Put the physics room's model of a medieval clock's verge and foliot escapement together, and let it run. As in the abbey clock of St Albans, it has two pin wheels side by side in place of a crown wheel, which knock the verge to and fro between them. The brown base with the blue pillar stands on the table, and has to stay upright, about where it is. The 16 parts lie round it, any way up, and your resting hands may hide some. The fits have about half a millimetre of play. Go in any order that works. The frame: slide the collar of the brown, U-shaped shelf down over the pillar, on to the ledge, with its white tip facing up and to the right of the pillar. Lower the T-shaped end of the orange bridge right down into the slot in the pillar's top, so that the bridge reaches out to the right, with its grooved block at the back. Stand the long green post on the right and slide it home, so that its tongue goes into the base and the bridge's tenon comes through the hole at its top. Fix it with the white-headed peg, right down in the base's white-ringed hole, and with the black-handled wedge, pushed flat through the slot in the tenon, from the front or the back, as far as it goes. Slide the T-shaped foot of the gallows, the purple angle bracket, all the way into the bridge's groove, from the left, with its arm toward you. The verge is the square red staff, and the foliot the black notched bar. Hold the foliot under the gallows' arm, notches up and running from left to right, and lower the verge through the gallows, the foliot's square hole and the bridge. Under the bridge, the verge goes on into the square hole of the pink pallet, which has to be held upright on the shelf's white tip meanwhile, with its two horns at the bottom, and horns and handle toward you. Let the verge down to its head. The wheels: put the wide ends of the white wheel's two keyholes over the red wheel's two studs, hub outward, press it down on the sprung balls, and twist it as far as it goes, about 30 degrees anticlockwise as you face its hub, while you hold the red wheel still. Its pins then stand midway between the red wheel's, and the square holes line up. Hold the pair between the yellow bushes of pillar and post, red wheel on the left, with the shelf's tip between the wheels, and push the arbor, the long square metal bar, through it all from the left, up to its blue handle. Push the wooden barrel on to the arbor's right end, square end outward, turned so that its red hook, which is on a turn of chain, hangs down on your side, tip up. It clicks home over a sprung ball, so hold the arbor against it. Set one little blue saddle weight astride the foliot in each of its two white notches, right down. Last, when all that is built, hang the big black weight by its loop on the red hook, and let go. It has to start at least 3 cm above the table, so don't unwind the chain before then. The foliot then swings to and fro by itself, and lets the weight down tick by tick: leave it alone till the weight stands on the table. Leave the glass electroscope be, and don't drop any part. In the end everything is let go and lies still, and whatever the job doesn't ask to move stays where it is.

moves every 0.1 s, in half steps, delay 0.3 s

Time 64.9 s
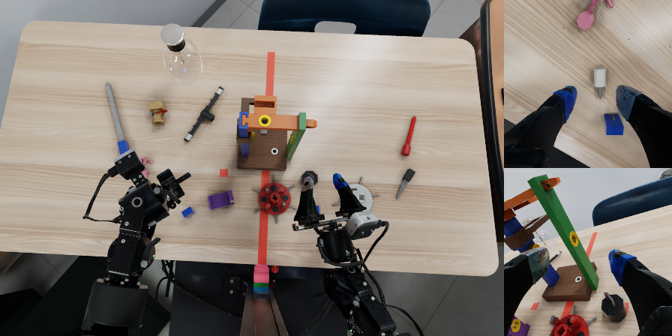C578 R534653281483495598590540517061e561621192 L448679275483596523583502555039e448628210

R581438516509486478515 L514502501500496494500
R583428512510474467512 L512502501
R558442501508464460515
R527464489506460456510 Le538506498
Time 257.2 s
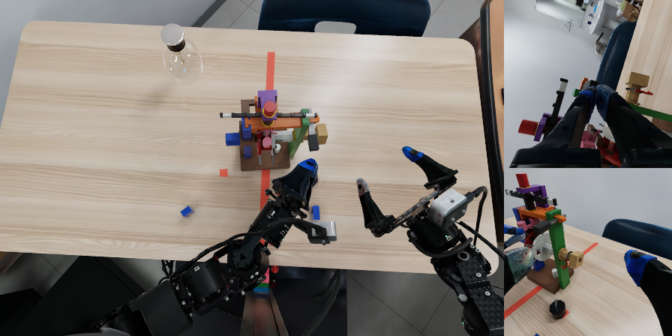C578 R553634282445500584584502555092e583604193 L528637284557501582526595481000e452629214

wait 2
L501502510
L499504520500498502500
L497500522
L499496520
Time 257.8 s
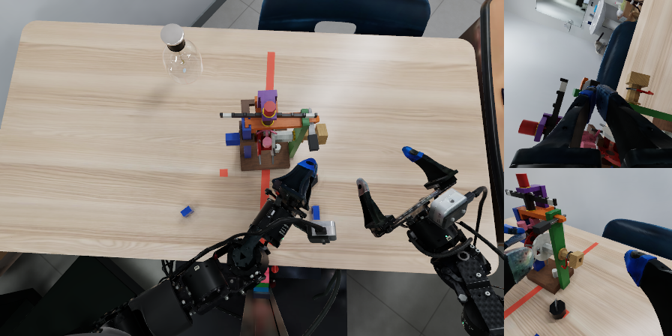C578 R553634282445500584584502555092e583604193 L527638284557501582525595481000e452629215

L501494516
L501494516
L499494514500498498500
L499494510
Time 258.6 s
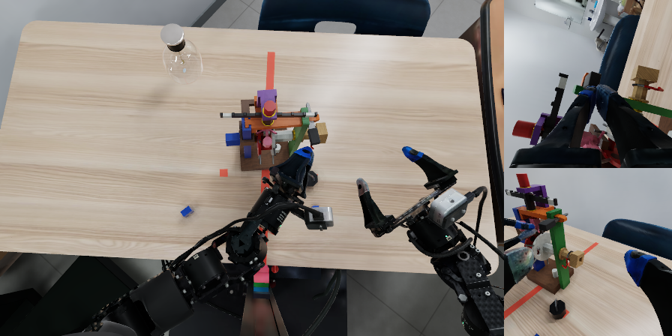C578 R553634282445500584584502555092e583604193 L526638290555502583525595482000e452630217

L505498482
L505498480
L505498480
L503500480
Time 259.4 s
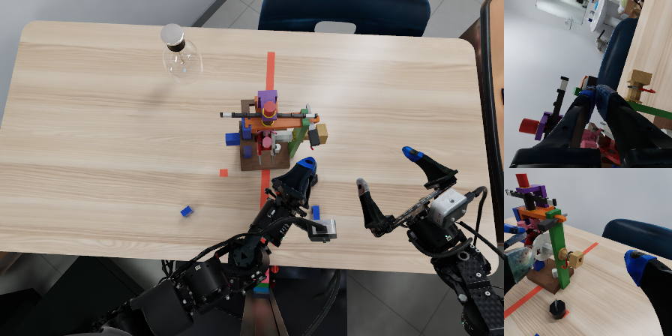C578 R553634282445500584584502555092e583604193 L527637284555501583525595482000e452629214

hold
hold
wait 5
L489502489496504498514
L479506477490506497511
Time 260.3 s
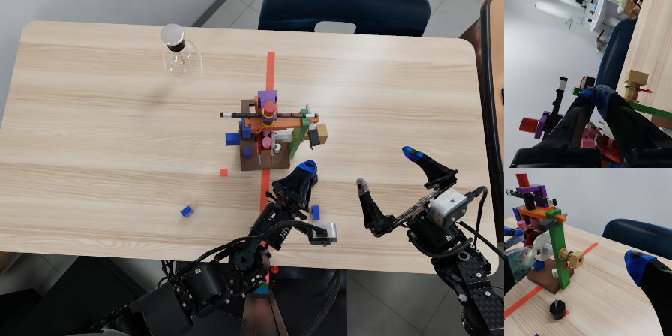C578 R553634282445500584584502555092e583604193 L527638283555501583525595482000e451629213

L439520477476514493510
L407532483463522488500
L373538493457524488506
L361542489455526488500
L357544487453524490506
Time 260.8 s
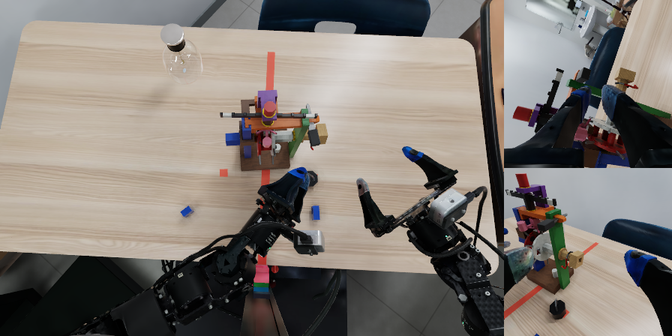C578 R553634282445500584584502555092e583604193 L521639279562507578530590468012e443626212

L357550485451522491500
L359562481449510491507
L361570477445500491505
L378580464443486491508
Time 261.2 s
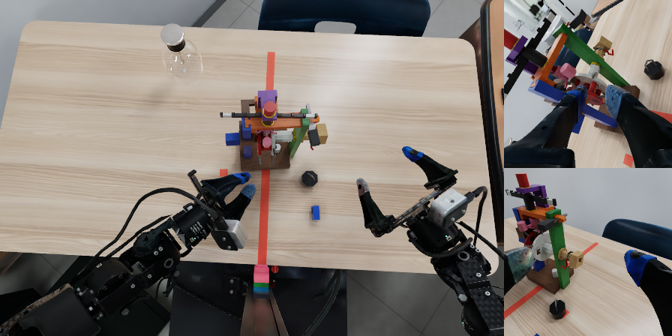C578 R553634282445500584584502555092e583604193 L495647275580521557533564431021e422610212

L388588462444474493506
L409588453444468493508
L422586454448466495505
L444568459460472496505
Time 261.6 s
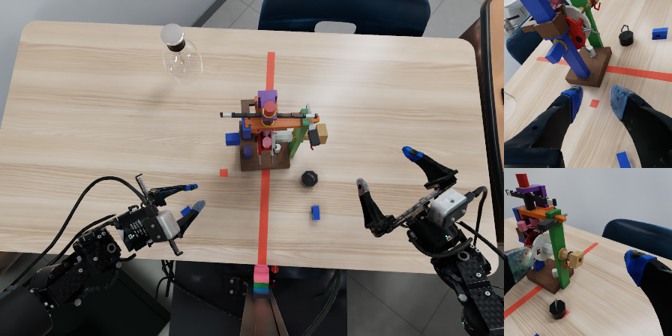C578 R553634282445500584584502555092e583604193 L474659271579532552541535416029e415602212

L458552468470478496500
L481526481482488497500
L492510492494496500500
hold
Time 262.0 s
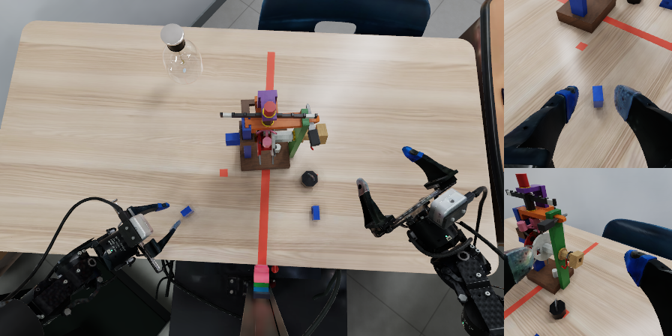C578 R553634282445500584584502555092e583604193 L459673263570546555559507419037e416602209

hold
hold
L508516508
L515528513
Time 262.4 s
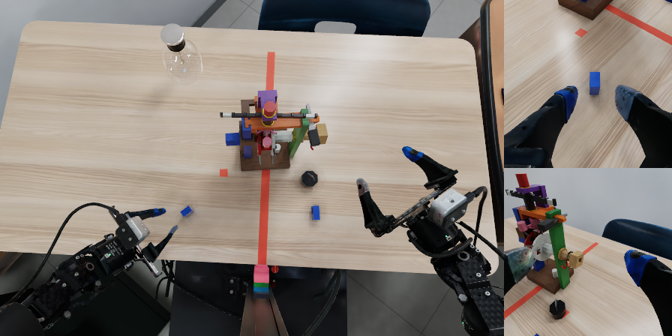C578 R553634282445500584584502555092e583604193 L458676261568549555562502421038e416603209

L517524515
L515518517
L513516513
L511516511
L511514511
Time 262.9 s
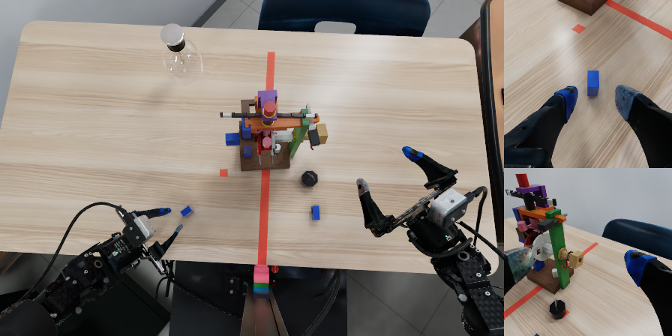C578 R553634282445500584584502555092e583604193 L460680262568549554562502421038e419606209

L509512512
L511510511
L509512510
L508510508
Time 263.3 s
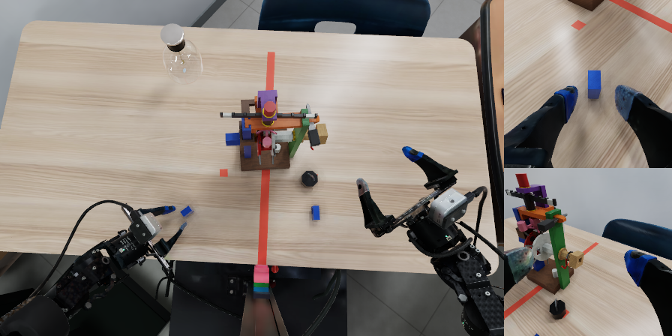C578 R553634282445500584584502555092e583604193 L461683264568549554562502421038e421610210

L506504506500500498462
L504500506500502498462
L502498504500500498477
L500498504502500498487
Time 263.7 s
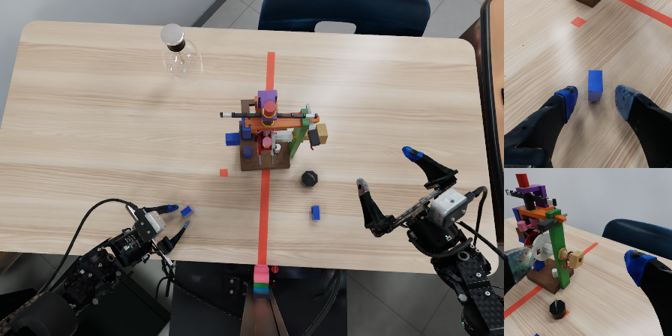C578 R553634282445500584584502555092e583604193 L462685264568550554562502421023e423612211

L500498504502500500487
L502500504500500500487
L502498504
hold
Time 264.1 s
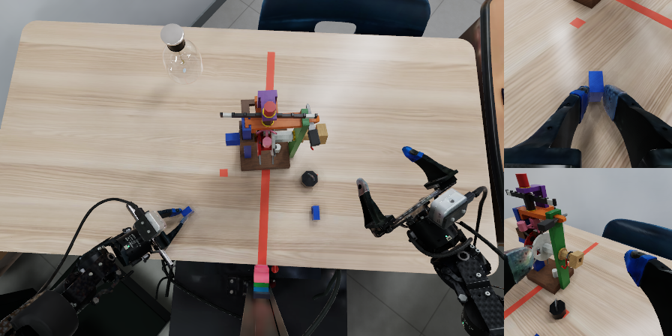C578 R553634282445500584584502555092e583604193 L462685264568549554561501421014e423612211

hold
hold
L494478496
L486456493500498500490
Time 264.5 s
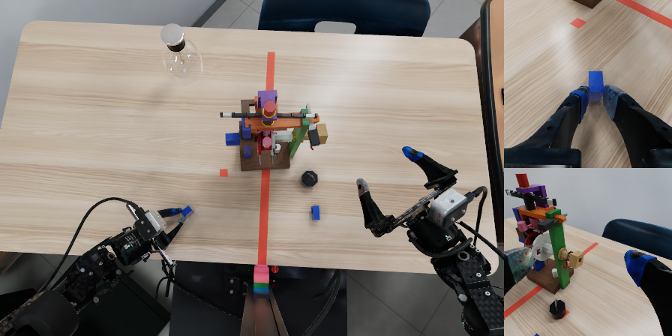C578 R553634282445500584584502555092e583604193 L462685265568549554561501421014e422612211

L485436487506498504490
L491432480510500507490
L529422476526502509490
L557418477543502512490
L576406490538494504490
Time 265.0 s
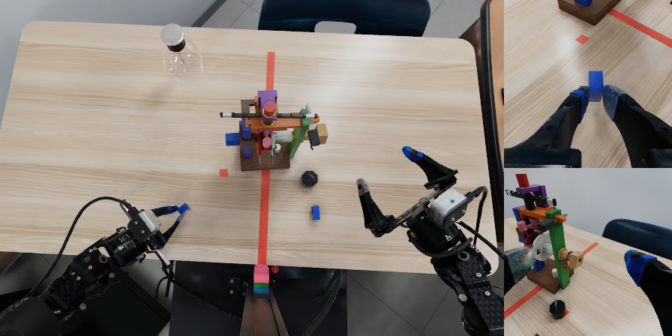C578 R553634282445500584584502555092e583604193 L462676265567547557563505422014e418606209

L575400508530484494490
L566390535523476487490
L559392547515472481490
L555386557513468477490
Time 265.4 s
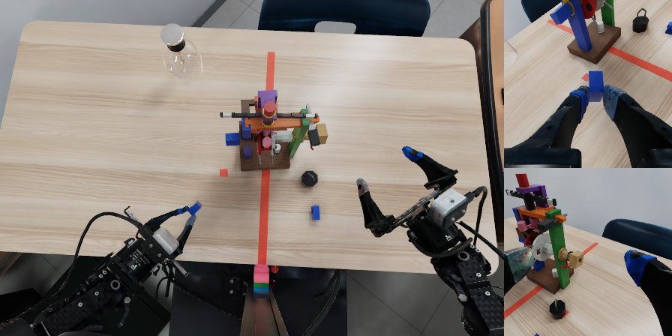C578 R553634282445500584584502555092e583604193 L474656265561532573566530431014e415600205

L551384563513468475490
L550378570513466473490
L550378572511464473490e594602497
L544386576499460474490e633616519
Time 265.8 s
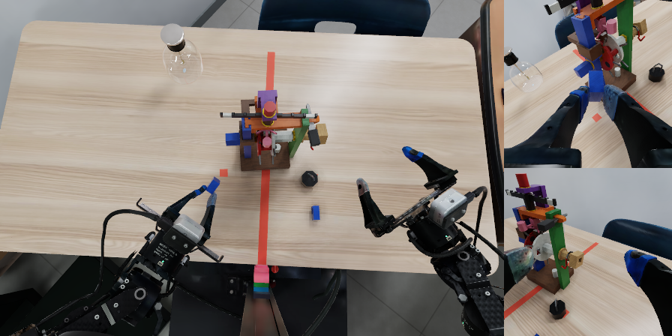C578 R553634282445500584584502555092e583604193 L483639274549523584580527447014e419604203

L532392584488452471490
L514424577475456475490
L499454566465462480490
L489480553465472490490e607516585
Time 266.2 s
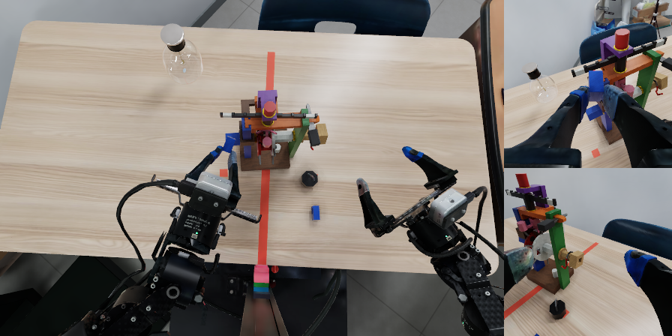C578 R553634282445500584584502555092e583604193 L491620289522523595595516474014e439622208

L490492543470478494490e580500570
L491512524482486495490
L497520516492492496490
L496520506
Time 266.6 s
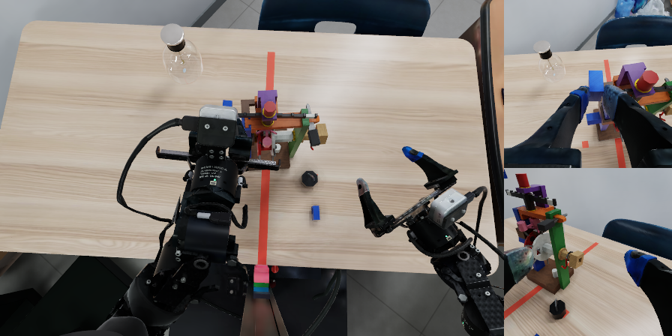C578 R553634282445500584584502555092e583604193 L490617298506544590599505491014e459630221

L498510502
hold
hold
hold
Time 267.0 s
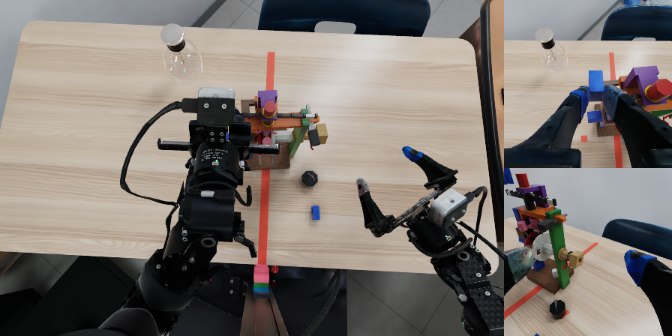C578 R553634282445500584584502555092e583604193 L489619301502550587600503496014e463630225

L500504498
L500506498
L500508498
L502510496
L500512496
L502510498
L500506498
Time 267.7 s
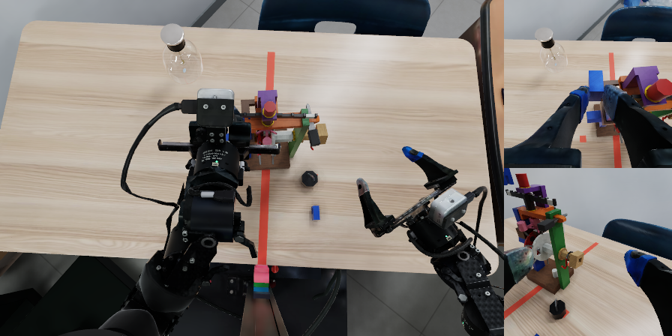C578 R553634282445500584584502555092e583604193 L489619301502550587600502496014e463630225

hold
hold
hold
hold
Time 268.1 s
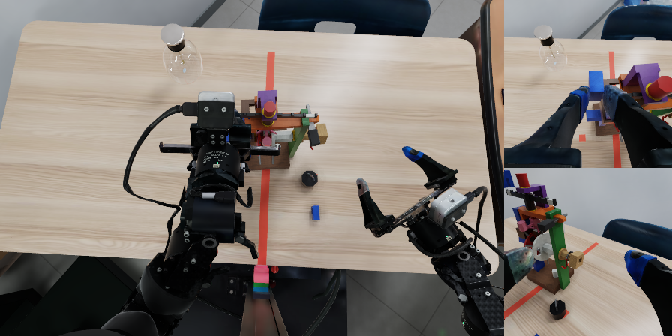C578 R553634282445500584584502555092e583604193 L489621300502550587600502497014e463630224

L500506500
L500508498
L500510498
L500512498
L500514500
L498514500
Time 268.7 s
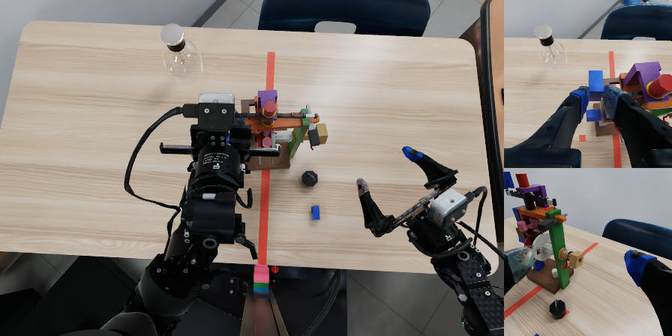C578 R553634282445500584584502555092e583604193 L489621300502550587600502496014e462630223

L498516500
L498516498
L498514498
L498514500
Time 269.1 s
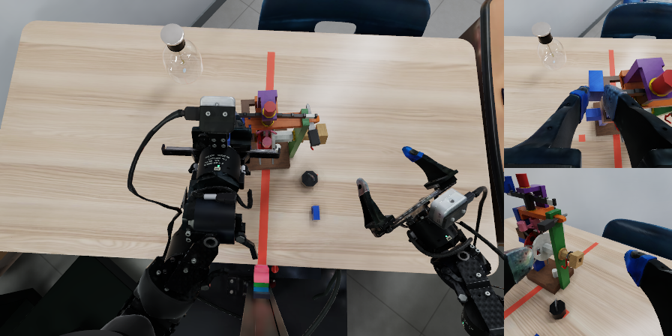C578 R553634282445500584584502555092e583604193 L489623300502549587600502496014e462630221

L500514500
L498514500
L498514500
L498508500
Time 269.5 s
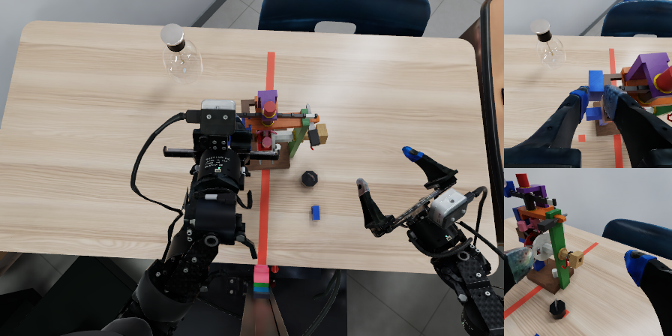C578 R553634282445500584584502555092e583604193 L489626300502549587600502496014e461630220

L498504498
hold
hold
R493518488494506498495 L498502500500500500514
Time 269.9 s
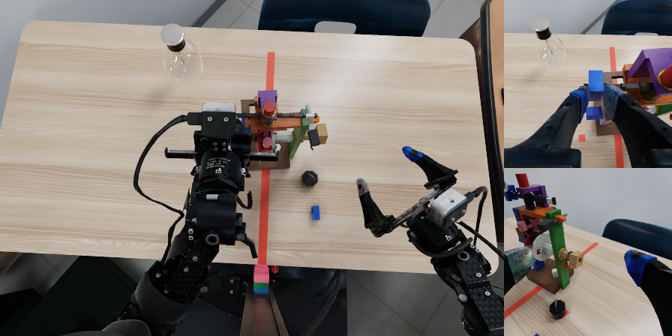C578 R553634282445500584584502555092e583604193 L489628300502550587600502496014e460631219

R485538479488512497495 L500500500
R472564461480520495487
R463582452474524495489 L500500500500500500494
R455598440470528496482
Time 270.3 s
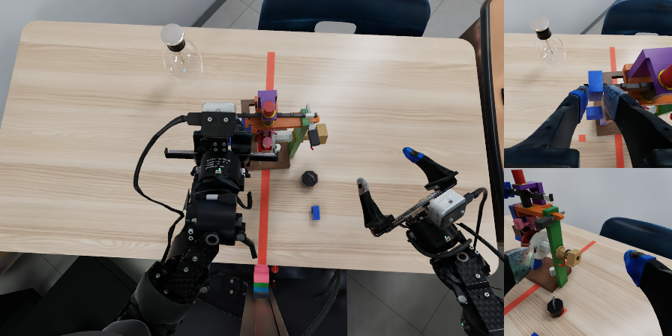C578 R554635282448502585585501552089e582604192 L489628300502549587600502496020e460631219

R453604438468532496486
R451608434466534496480 L502490496500500500507
R453606434466534494486 L502480492500500500507
R457598440468532496483 L503460482
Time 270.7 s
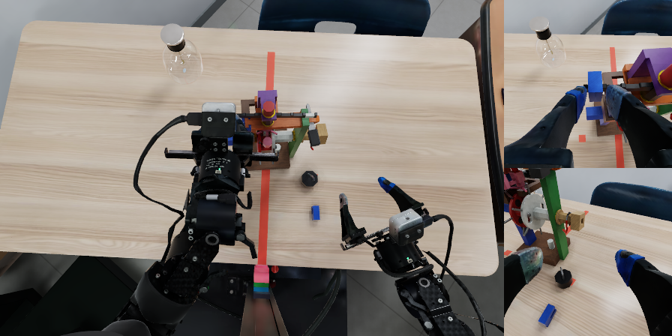C578 R548652274466521592594502535070e575607185 L489628300502549587600502496020e460631219

R461588448472528497489 L503444474504502498500
R468568460478522497489 L501458472524512497508
R472554469484516497494 L495482474540518498508
R483526487492508498500 L480528465542522506514e404472383
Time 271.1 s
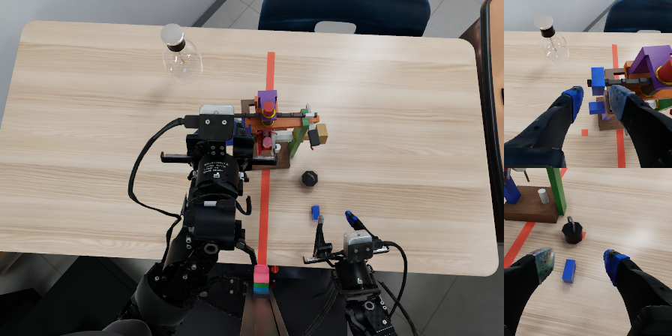C578 R541672263488541590599502512047e563613179 L488624297501551586600504497026e459630218

R492510494 L476546465546526508510e406452383
L464560466548530508518
L456568466546534508513
L419566474532544502525
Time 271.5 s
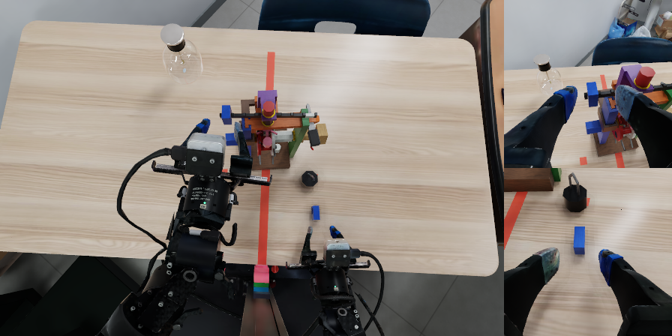C578 R537681257498550586600501502039e555616178 L488618293516515598598504483043e446626205

L387566482516550499519
L372546497498542504522
L382536504482538505513
L410518507484530503513
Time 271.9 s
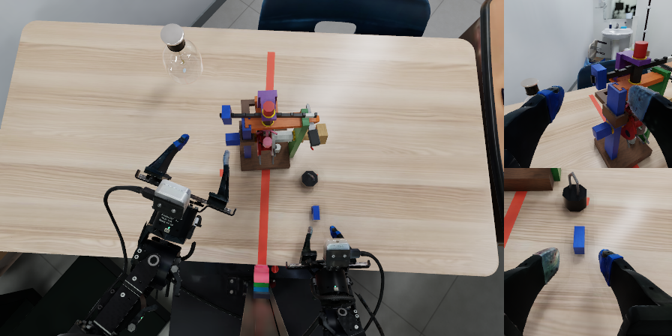C578 R537681257498550586600501502039e555616178 L476628288545488588589507455073e430615198

L426516510488522505507
L460506508494512502500
L482500509
L500496502
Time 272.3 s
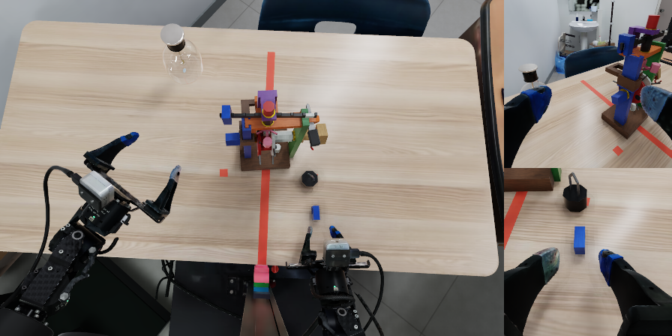C578 R537680257498550586600501502039e555616178 L460633288563497578578501437090e418604203

L502496500
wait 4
R501514510
R499526518500500502500
R499524520
R499520518
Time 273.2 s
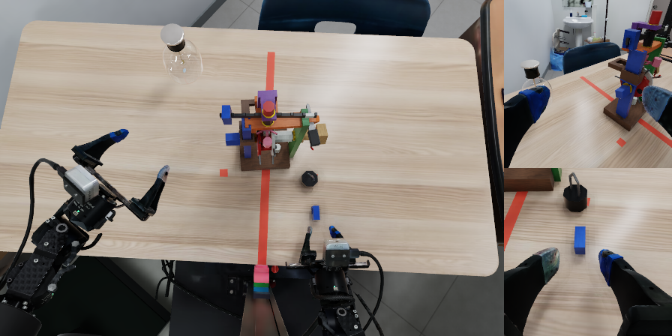C578 R537681257498551586600501502039e555616179 L456634289565499576576501435092e417603206

R499518514
R499516512
R499514510
R499512510
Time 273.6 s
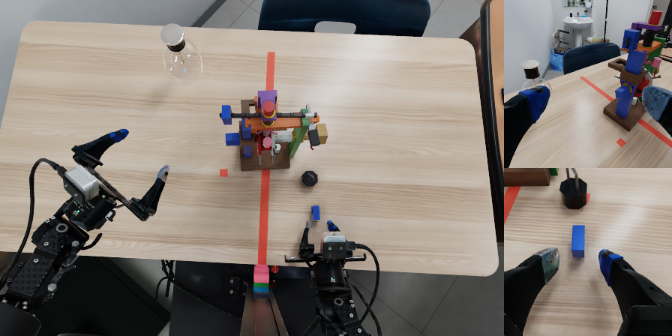C578 R536686261497551586600501502039e553619182 L456633289565499576576501435092e417603206

R499512510
R501512510
R500510508
R500504504500500502461
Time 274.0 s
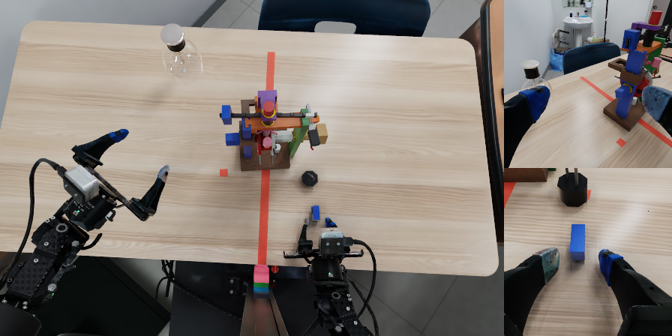C578 R536689262497551586600501502039e552621185 L456633289565499576576501435092e417603206

R500500502500500502461
R500500500500500502476
R500500500500500502488
R502500500500500502488
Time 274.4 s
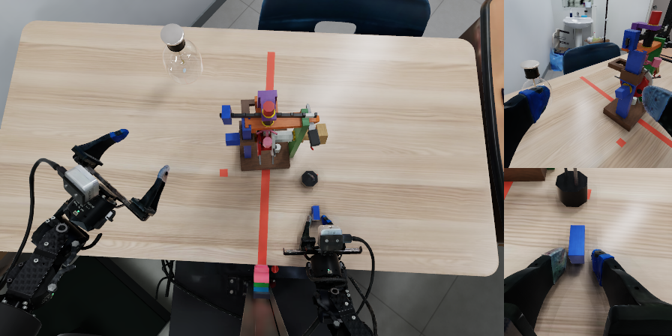C578 R536690264497550586600502502019e552622187 L456633289565499576576501435092e417603206

R500500500500500500488
hold
hold
hold
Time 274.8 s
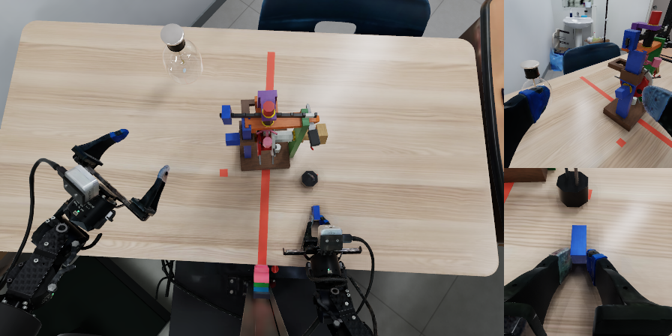C578 R536690264497550586600503502014e552622186 L456633289565499576576501435092e417603206

hold
R504478494 L514500493512506507500
R505456488 L527500487527514517500
R503434482504498500490 L543500482539520524491
R499428480504496502490 L553502477547524526491
R493440484504494504490 L559500475551528527489
R494454492506492504490 L561500477552528529493
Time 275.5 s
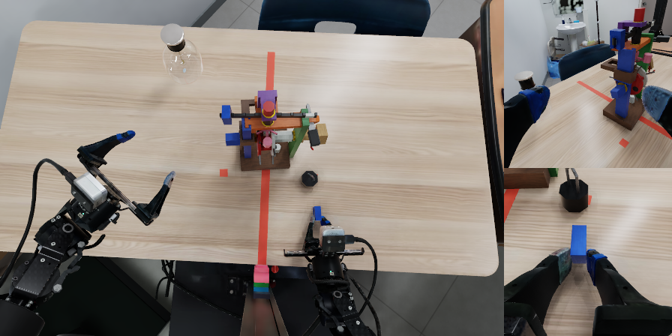C578 R536685263496551586600503503014e554620184 L460633286572495570569516430090e418604206

R490460497508490504490 L561496477554530529491
R486458499508488506490 L563496475554530529494
R478442501513484509490 L561498477554530529490
R472428501515480513490 L563496475555532527493
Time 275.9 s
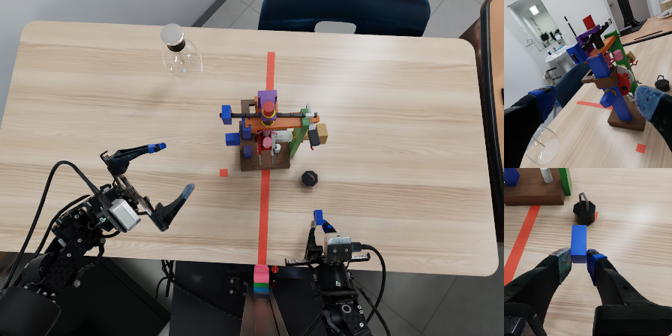C578 R534675260491548587600505507014e558614178 L472634280586491550546555430076e420608210

R476436501513482511490 L565494475555532527490
R484448501511486509490 L565494475556530529493
R486452501510486507490 L565494475556530529490
R484448503512486507490 L565494475554532529494
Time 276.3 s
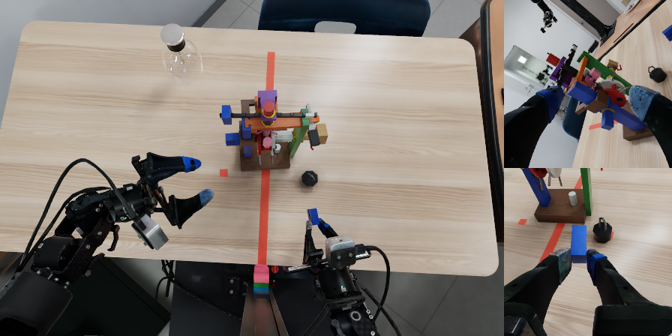C578 R529664260477541589597511520014e563611177 L484635274596498527516585450064e421610214

R476432503515480511490 L565494475553532527491
R470416502517476515490 L565492475555532527493
R474424501517478513490 L567494477549528523492
R478440501513484511490 L569496480539524518500
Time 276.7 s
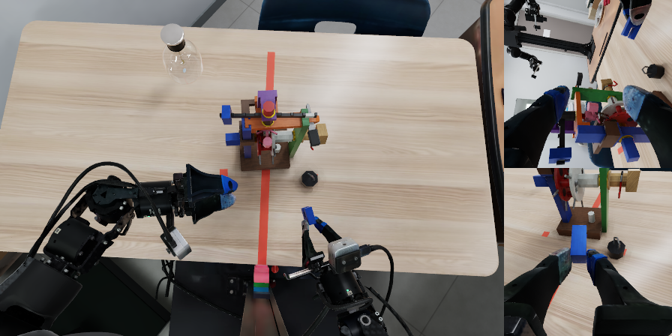C578 R525655260465533588594516531014e567607176 L496636268599515507487598484052e422611219

R490468501506492506490 L565502489522514509500
R498482502 L562504497508504500500
R502494502 L538502500
R502494502 L518498499
